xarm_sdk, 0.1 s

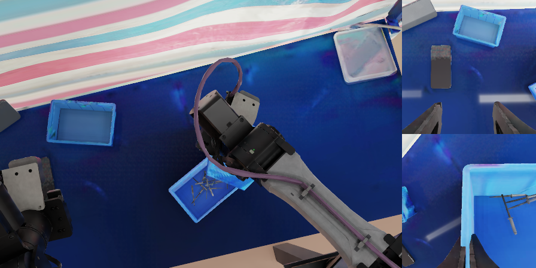R 329 -36 188, 29 16 -94, -55 -78 -30, 2. L 277 274 318, 48 1 -88, -1 -100 -2, 41. Camera 190 27 1122, 16 -4 -99, -24 -97 0
right.set_servo_cartesian([329.1, -35.8, 188.2, -162.3, -7.5, -37.8])
right.set_gripper_position(18)
left.set_servo_cartesian([277.2, 274.1, 318.0, -178.7, -28.4, -1.4])
left.set_gripper_position(389)

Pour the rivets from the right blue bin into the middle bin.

right.set_servo_cartesian([301.3, 5.1, 196.0, -159.5, 3.0, -39.3])
right.set_gripper_position(0)
left.set_servo_cartesian([277.2, 274.1, 318.0, -178.7, -28.3, -1.4])
left.set_gripper_position(391)
